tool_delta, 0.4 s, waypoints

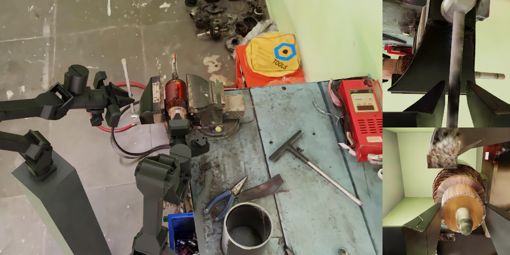R -48 1193 818, -7 0 100, 0 100 0, 32. L -194 1183 895, 87 38 31, -36 8 93, 19. Camera 1325, -1 83 55, 100 1 0

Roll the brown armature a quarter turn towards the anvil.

R499502499500500500526 L500500499501500500499
